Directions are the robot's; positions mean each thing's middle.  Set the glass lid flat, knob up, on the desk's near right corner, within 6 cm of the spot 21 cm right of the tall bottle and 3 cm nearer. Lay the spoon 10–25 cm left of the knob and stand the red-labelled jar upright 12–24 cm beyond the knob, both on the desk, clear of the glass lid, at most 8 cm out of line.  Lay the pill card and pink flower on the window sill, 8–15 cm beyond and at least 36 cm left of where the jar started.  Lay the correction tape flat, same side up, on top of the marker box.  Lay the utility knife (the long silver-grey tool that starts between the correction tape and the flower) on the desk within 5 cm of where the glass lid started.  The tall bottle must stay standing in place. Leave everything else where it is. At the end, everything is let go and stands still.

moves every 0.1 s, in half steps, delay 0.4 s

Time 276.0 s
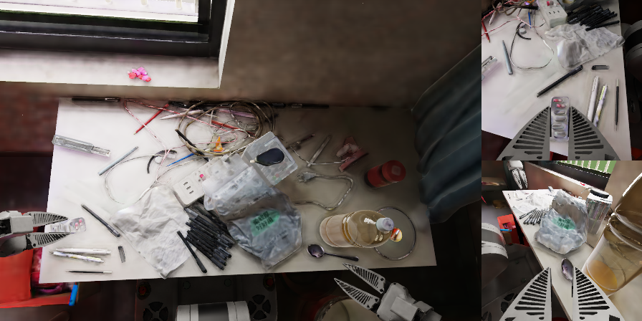C573 R603731233437562548551486585039e635627130 L415747262550585514527500404033e392631180

L500510504
L500506502500498500491e500492508
L500504500500498500491e498488508
L496502496500500502483
L496502498500500502484
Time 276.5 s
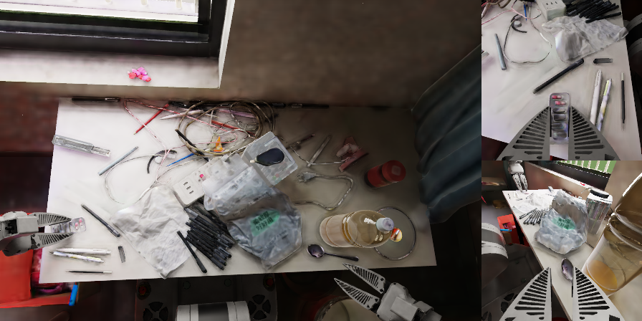C573 R603731233437562548551486585039e635627130 L415753263551585513526500403033e393636182

L496502498500500500486
L496502498498500500491
L498496498498500500491
L498488500500498500491
L498482500
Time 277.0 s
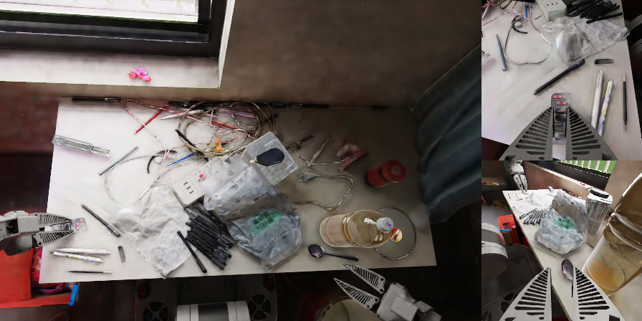C573 R603731233437562548551486585039e635627130 L415753263551585514526500403022e393634183

L498482498
L498478498
L498474500
L498486498
L498498498
